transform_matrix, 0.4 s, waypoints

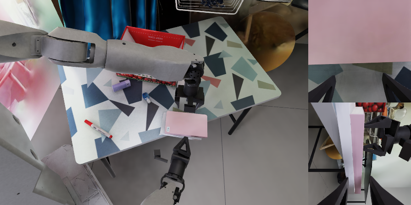R 564 -191 22, 84 54 0, -1 1 100, 32. L 672 -81 34, -14 -15 -98, -70 71 -1, 72. Camera 261 -376 869, 32 41 -86, 79 -61 0
right matrix: -0.542 -0.006 0.840 0.564 0.840 0.007 0.542 -0.191 -0.009 1.000 0.001 0.022; gripper: 0.032
left matrix: -0.700 -0.699 -0.143 0.672 -0.684 0.715 -0.147 -0.081 0.205 -0.005 -0.979 0.034; gripper: 0.072

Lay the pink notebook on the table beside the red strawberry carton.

right matrix: -0.545 -0.003 0.839 0.581 0.838 0.008 0.545 -0.174 -0.008 1.000 -0.002 0.022
left matrix: -0.699 -0.701 -0.144 0.659 -0.685 0.714 -0.148 -0.094 0.207 -0.005 -0.978 0.031; gripper: 0.073
